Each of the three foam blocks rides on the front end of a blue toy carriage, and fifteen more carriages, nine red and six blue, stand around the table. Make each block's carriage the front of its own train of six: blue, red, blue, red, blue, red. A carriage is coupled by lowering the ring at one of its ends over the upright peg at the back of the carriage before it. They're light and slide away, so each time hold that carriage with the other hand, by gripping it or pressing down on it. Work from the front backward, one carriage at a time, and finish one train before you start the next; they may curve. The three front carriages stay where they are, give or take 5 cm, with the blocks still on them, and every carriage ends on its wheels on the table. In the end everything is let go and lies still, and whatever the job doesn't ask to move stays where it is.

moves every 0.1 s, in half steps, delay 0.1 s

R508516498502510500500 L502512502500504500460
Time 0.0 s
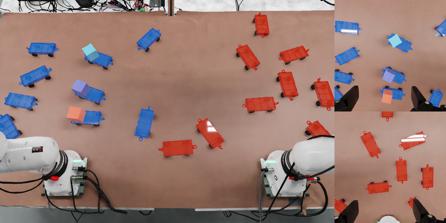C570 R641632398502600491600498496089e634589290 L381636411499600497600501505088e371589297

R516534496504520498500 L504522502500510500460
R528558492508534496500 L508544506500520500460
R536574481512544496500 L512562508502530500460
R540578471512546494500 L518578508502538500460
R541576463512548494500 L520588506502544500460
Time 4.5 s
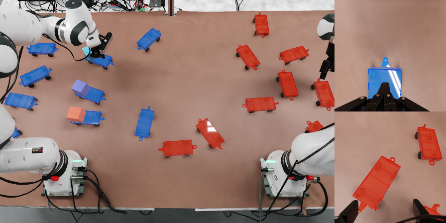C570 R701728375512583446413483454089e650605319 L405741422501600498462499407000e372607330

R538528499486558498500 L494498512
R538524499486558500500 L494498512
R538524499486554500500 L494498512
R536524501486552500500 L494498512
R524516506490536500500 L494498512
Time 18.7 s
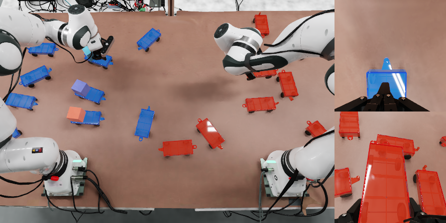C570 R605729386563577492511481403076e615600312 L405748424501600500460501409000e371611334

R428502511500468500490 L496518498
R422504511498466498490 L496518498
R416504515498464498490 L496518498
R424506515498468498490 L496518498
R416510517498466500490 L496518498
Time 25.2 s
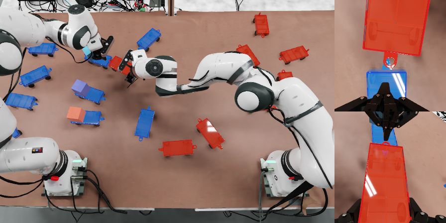C570 R443743401455576546550478584076e576662329 L405748424501600500460501409000e371611334

R500522514494506502490 L496518498
R500524512494506502490 L496518498
R500526510494506502490 L496518498
R500526510494506502490 L496518498
R500526510494506502490 L496518498
R500526510494506502490 L496518498
R500526510494506502490 L496518498
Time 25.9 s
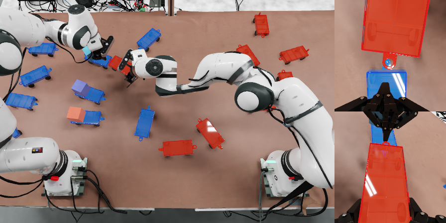C570 R443743402455576546550479584076e575662328 L405748424501600500460501409000e371611334

R500522510496504500490 L496518498
R500514510 L496518498
R498504508 L496518498
R500496506 L496518498
R500494504 L496518498
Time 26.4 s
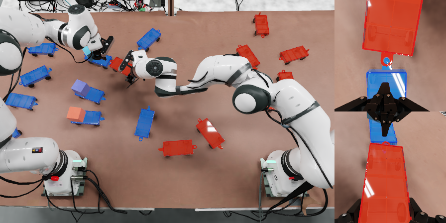C570 R443747403455577546551480584076e575666328 L405748424501600500460501409000e371611334

R502494504 L496518498
R502494504 L496518498
R502494504 L496518498
R502496504 L496518498
R502496504 L496518498
R502496502 L496518498
R502496502 L496518498
R502496502 L496518498
R500502502 L496518498
R498506502 L496518498
R498510502 L496518498
R498512502 L496518498
R500510504 L496518498
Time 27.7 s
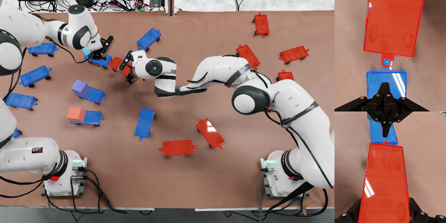C570 R442747402455577546551480584076e574667328 L404748424501600500460501409000e371611334

R500508504 L496518498
R502506506 L496518498
R502504504 L496518498
R502504504 L496518498
R502504504 L496518498
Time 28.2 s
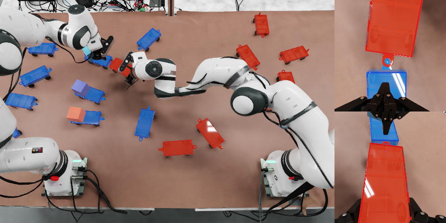C570 R442749402455577545551481584076e574669327 L404748424501600500460501409000e371611334

R502504504 L496518498
R502504504 L496518498
R500504504 L496518498
R500502504 L496518498
R500502504 L496518498
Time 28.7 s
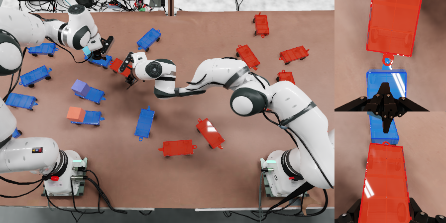C570 R442750402455577545551481584076e574669327 L404748424501600500460501409000e371611334

R502502504 L496518498
R502502504 L496518498
R502504504 L496518498
R502504504 L496518498
R502504504 L496518498
R502506502 L496518498
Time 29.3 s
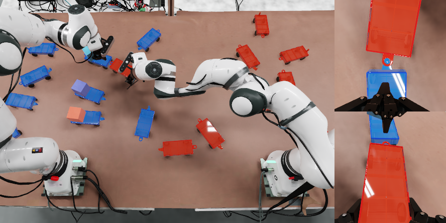C570 R442750403455577546551481583076e573670327 L404748424501600500460501409000e371611334

R502506502 L496518498
R502506502 L496518498
R500506502 L496518498
R500506502 L496518498
R500506502 L496518498
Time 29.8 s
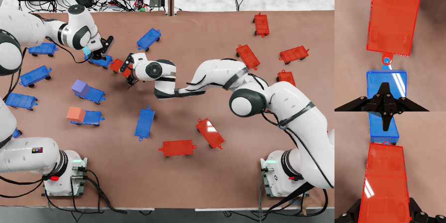C570 R443752403455577546551480583076e573671327 L404748424501600500460501409000e371611334

R500506502 L496518498
R500506502 L496518498
R500504502 L496518498
L496518498
L496518498
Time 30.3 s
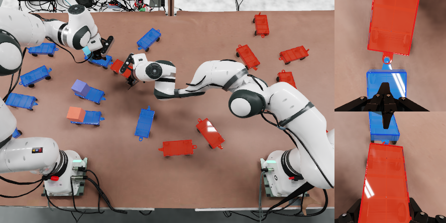C570 R443753403456577546552480583076e573672326 L404748424501600500460501409000e371611334

L496518498
L496518498
L496518498
L496518498
L496518498
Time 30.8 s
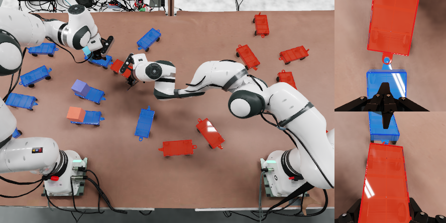C570 R443753403456577546552480583076e573672326 L404748424501600500460501409000e371611334

L496518498
L496518498
L496518498
L496518498
L496518498
R500500500500500500514 L496518498
R500500500500500500513 L496518498
R500500500500500500513 L496518498
R500500500500500500510 L496518498
L496518498
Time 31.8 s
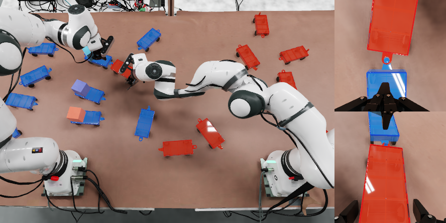C570 R442753403455577546552480583088e573672326 L404748424501600500460501409000e371611334

L496518498
L496518498
L496518498
L496518498
L496518498
L496518498
R500486496 L496518498
R498472494 L496518498
R496444490 L496518498
R494416486 L496518498
R498426484 L496518498
R511428464494488494500 L496518498
